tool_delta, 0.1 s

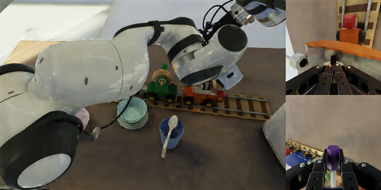R 248 537 711, -57 82 7, 80 58 -15, 20. L 222 571 545, 8 88 47, -15 47 -87, 1. Camera 705, -2 77 63, 100 3 0

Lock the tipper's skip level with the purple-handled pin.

R484503496499501499480 L500504502499500500499
